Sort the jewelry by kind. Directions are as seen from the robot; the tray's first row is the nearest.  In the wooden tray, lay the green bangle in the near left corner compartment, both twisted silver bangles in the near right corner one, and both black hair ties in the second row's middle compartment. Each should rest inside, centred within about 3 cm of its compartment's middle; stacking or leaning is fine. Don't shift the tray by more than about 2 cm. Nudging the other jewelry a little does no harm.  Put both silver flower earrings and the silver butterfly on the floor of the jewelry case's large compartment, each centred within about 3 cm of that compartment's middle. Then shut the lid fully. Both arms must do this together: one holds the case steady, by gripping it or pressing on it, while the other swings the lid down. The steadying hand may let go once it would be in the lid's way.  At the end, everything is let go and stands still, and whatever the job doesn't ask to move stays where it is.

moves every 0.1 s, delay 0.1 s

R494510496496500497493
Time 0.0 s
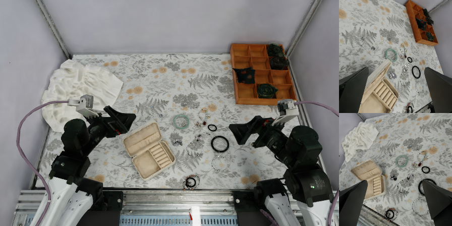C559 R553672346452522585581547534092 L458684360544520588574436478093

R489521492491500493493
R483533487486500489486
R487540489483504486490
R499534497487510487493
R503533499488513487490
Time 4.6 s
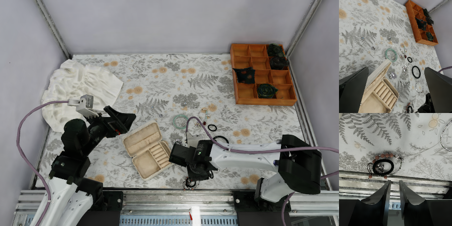C559 R522733320498597523599498514015 L458684360544520588574436478093

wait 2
R499508501500502501500
R498515502500503501500
R497520502500504500500
R499524502500505499500
R502527501500505498500
R503525500500504498500
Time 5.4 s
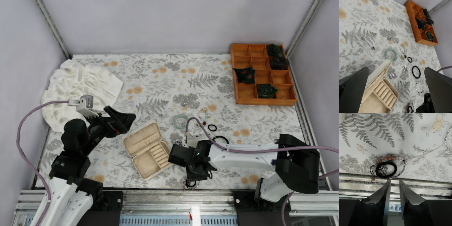C559 R520734320498597523599500512015 L458684360544520588574436478093

R503523501500503498500
R502522501
R504520501
R506520500
R506520500
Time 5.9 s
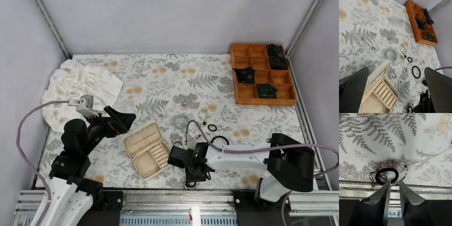C559 R520738320498597523600500509015 L458684360544520588574436478093

R505518500
R506517500
R506514500
R506513500
R507513499
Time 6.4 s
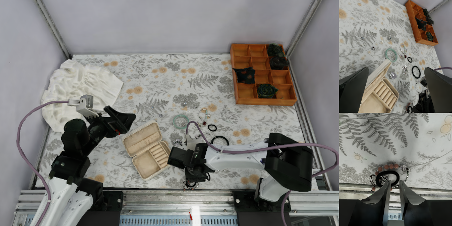C559 R519740320498597523600500509015 L458684360544520588574436478093

R507513499
R507512499
R504507500
R501502501
R501501501
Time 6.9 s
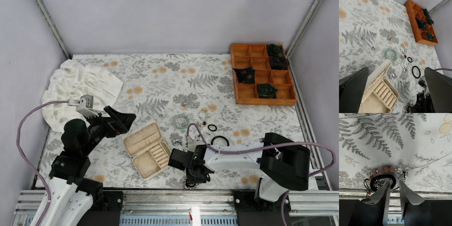C559 R521743320500597522600498509015 L458684360544520588574436478093

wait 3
R501501501
R501502501
R501502501
R501502501
R501502501500500500485
R501502501500500500485
R502502501500500499491
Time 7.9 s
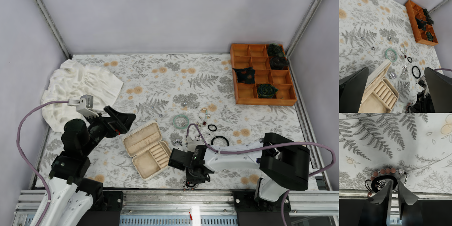C559 R521743320500597523600498509006 L458684360544520588574436478093

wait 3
R500490500
R500479500
R501466502
R500454503
R502448512501500503497
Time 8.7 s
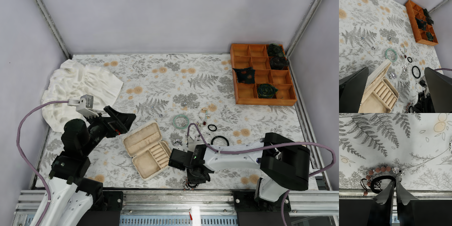C559 R522741320502597522600496509003 L458684360544520588574436478093

R508449518501499503497
R512463515
R509475509
R503483501499496501497
R499484499499496502497
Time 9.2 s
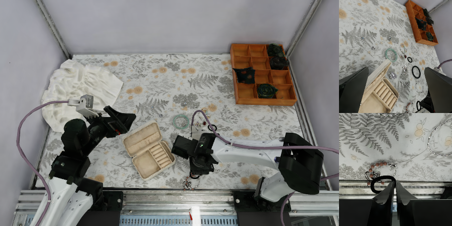C559 R524731325502597523600497506003 L458684360544520588574436478093

R497484500500497503497
R496484500500498503497
R495486500500498504497
R495489500500499503497
R498496499
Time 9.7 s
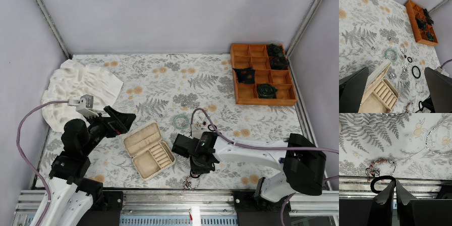C559 R524727325499597524600498509003 L458684360544520588574436478093

R499500498
R499501498
R499501498
R499501499
hold
